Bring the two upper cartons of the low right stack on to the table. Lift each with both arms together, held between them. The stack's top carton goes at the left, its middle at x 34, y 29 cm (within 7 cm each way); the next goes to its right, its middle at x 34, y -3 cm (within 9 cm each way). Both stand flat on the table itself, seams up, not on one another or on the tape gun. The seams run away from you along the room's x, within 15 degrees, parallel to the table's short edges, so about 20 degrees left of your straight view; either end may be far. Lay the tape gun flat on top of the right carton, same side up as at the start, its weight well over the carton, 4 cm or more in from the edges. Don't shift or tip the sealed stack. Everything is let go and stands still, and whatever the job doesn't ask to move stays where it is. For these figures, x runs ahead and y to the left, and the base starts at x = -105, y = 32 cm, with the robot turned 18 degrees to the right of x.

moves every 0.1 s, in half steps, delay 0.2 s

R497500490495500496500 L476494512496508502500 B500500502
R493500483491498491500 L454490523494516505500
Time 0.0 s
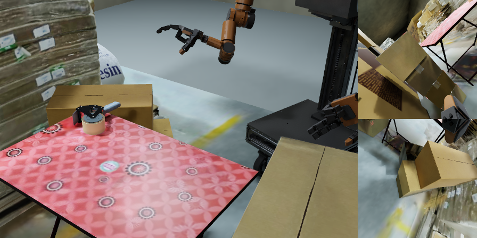C529 R496698821449570450570500428150e584670883 L668731628447542426420505560151e751675671 E500541

R493498475488498489500 L439486530492522507500
R493498472487498488500 L431482534490524507500
R495500466485496487500 L425476539487528508500
R495500462483494485500 L420472545484530508500
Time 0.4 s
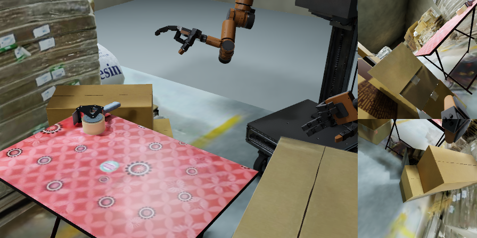C529 R494698817454570445570490429150e584670882 L657728634436536432429506570151e747674669 E500541

R500498456483494483500 L416464548483532510500
R504496451483494483500 L415460552482536511500
R508496441481490481500 L414456554479538512500
R510496438480488480500e488494489 L414454556477540511500
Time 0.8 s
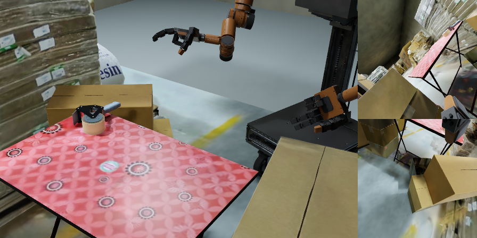C529 R494698808466567434571472435150e583670880 L640721644419522446448511584151e737672665 E500541

R516492435478488479500e488494489 L419450557473542513500
R522488429478486479500 L423446555472542514500
R530488425478484476500 L428444554471542513500
R537486423478484476500 L432440552469542512500
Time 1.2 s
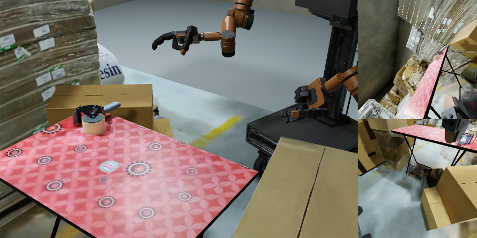C529 R497697793483560422570451448150e582669877 L621711657404506473475525594151e725666661 E500541

R542480422479482477500 L439440547466542512500
R548478421480480476500e492494487 L443440545466542512500
R557474422479480477500e489494487 L450442538465542511500
R561470423479478477500 L455442531462540512500
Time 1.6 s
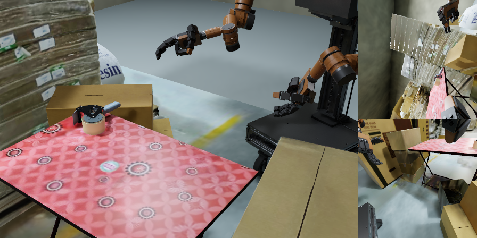C529 R506694776505547412565431467150e583668874 L607698668400493506502547588151e712657657 E500541

R566468427482478477500 L461444523463536510500
R571466430481478479500 L464444518463536510500
R574464435481478479500 L469446512462534507500
R577464442485478479500e487492491 L472448504461530506500
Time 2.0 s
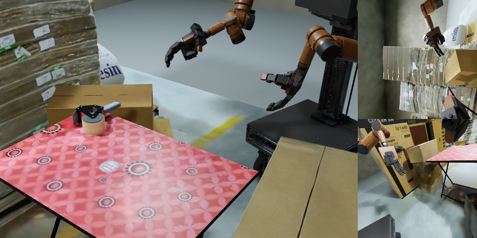C529 R520687759527531409555417489150e582667870 L598686675408492539522571567151e700646654 E500541

R578462448485478479500e479492495 L475448497462528507500
R576460454486478482500 L480448493464526506500
R575462461487478483500 L481452489468524504500
R574464467489480485500 L483454485468520504500
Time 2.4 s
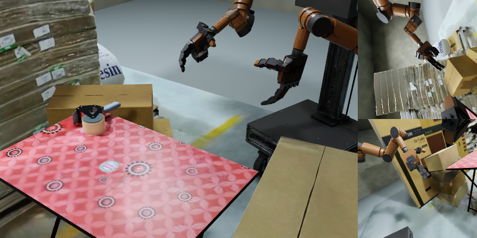C529 R535680747545516412542410506150e581667868 L593676675419501559530586540151e692636653 E500541

R564466473489484487500e484492498 L486456482470516503500
R561468478491484489500e476490500 L487460483473516503500
R552474483494484491500 L492464484476512502500
R545478486494488491500 L493470485480510500500
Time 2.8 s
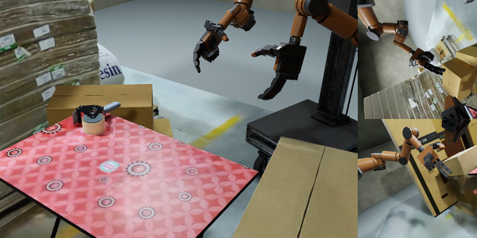C529 R553672739560500420528406521150e580666867 L589666672430517570532594509151e687625653 E500541

R524488495496494495500 L494484491490504500500
R506496499e489496502 L498496499
Re489496502
hold
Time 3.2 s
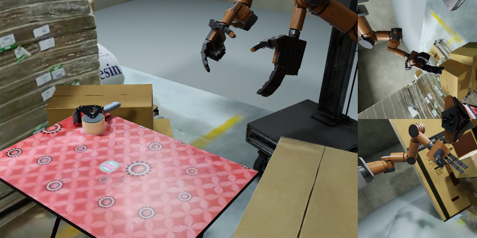C529 R561668737566494425521406526150e579665866 L588660669434525571532595496151e685620653 E500541

B505499496
B510498493
B515497490
B519497488
B521496487
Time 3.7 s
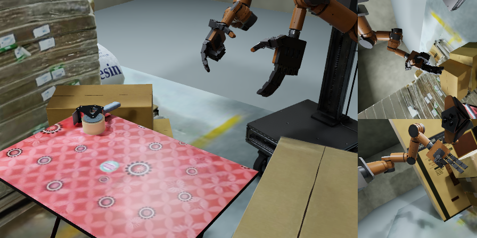C529 R560668737566495425522406526150e578665866 L587660669434525571532595496151e684620652 E500541

B522495485
B522495484
B522494484
B522494484
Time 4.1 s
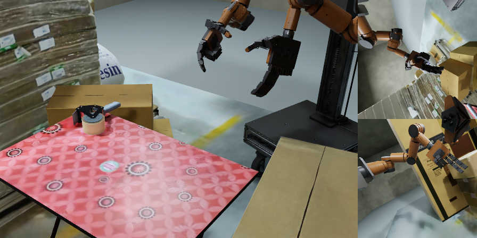C529 R555668737564494424522406525150e575665866 L581661669435525572532595496151e678620651 E500541

B521494484
B521494484
B521495484
B522495484
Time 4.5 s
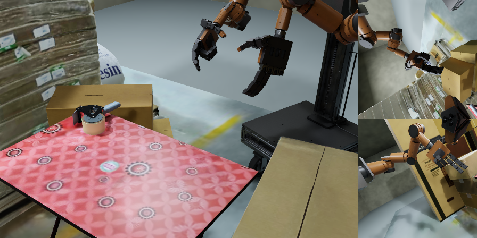C529 R548668739562494422523406525150e572665868 L573661670437525574532595495151e669620649 E500541

B522495484
B522495484
B522495484
B522494484
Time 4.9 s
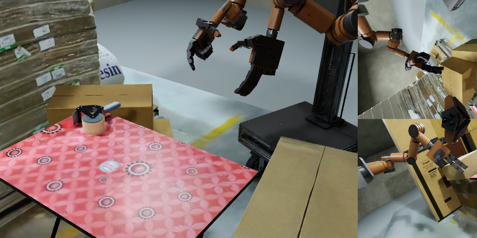C529 R543668741561494421523406524150e569665869 L566661671439525575532595494151e661620648 E500541

B522494484
B522494485
B522495484
B522495484
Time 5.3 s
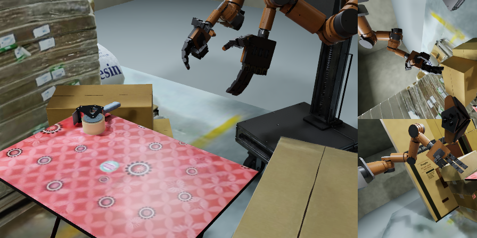C529 R536668743559494419524406524150e566665870 L557661673441525577531595494151e653620647 E500541

B522495484
B522495484
B522495484
B522495484
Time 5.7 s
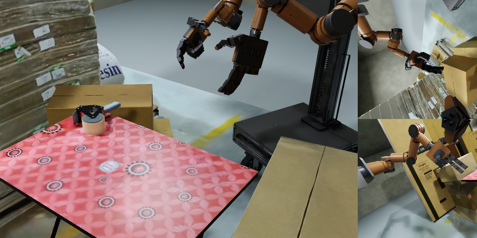C529 R529668745556494418524406523150e562665872 L548661675443525578531595493151e643620647 E500541

B522495484
B522494484
B522494484
B522494484
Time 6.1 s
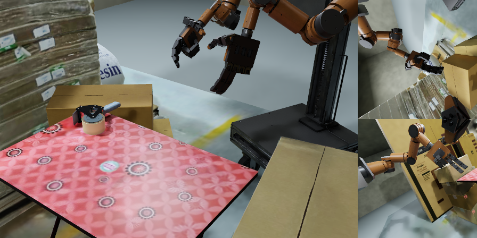C529 R523668747554494416525406522150e559665873 L541661677445525580531595492151e634620646 E500541

B522495484
B522495484
B522495484
B522495484
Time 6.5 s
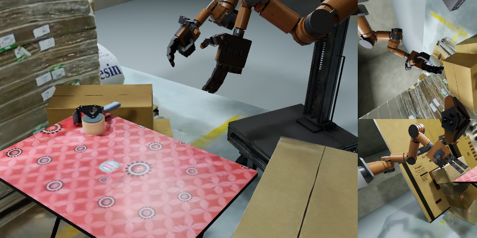C529 R517668750552494415526406522150e556665875 L532661679447525581531595491151e625620646 E500541

B522495484
B522495484
B522495484
B522495484
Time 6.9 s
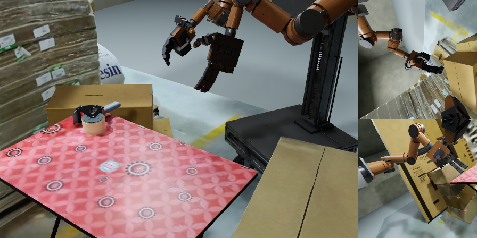C529 R511668753550494413526406521150e553665877 L525661681449525582531595490151e617620646 E500541

B522495484
B522495484
B522495484
B522495484
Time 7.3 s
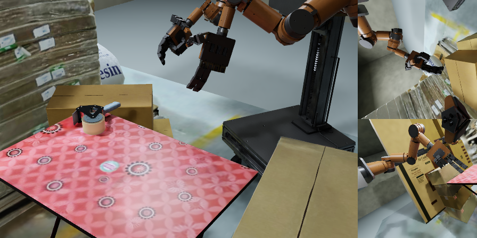C529 R505668756548494412527406520150e551665878 L517661684451525584530595490151e608620646 E500541

B522495484
B522495484
B522495484
B522495484
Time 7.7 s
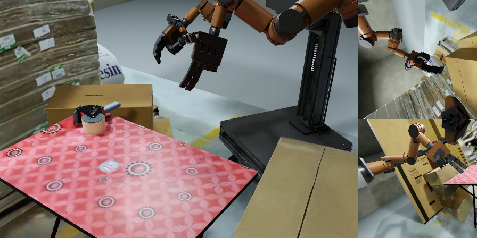C529 R499668759545494411527406520150e548665880 L509661686453525585530595489151e599620647 E500541

B522495484
B522495484
B522495484
B522495484
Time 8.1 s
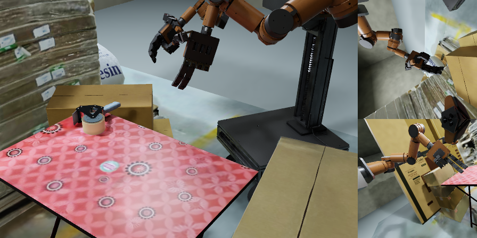C529 R494668761543494410528406519150e545665882 L502661689455525586530595488151e592620647 E500541

B522495484
B522495484
B522495484
B522495484
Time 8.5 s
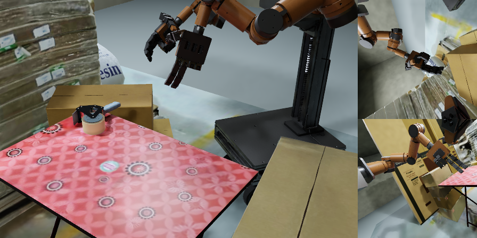C529 R488668765541494409528406518150e543665884 L495661692457525587530595487151e583620648 E500541

B522495484
B522495484
B522495484
B522495484
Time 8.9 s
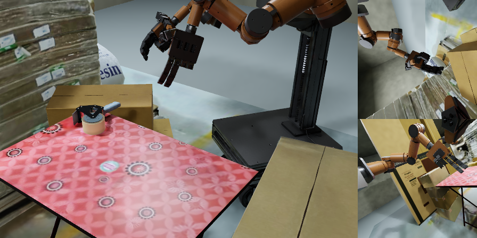C529 R483668768539494408528406518150e540665886 L487661695460525588529595487151e574620649 E500541

B522495484
B522495484
B522496484
B522496484
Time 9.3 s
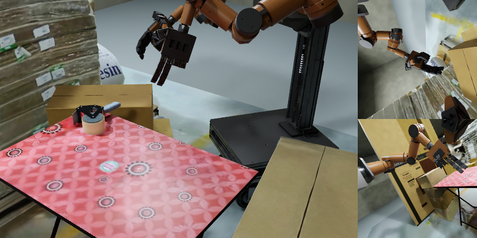C529 R476668772536494407529406517150e537665888 L479661699462525589529595486151e565620651 E500541

B522496484
B522495484
B522495485
B522495484
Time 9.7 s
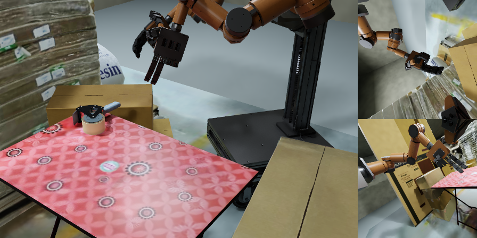C529 R471668776534494406529406516150e535665890 L472661703464525590528595485151e556620652 E500541

B522495484
B522495484
B522496484
B522496484
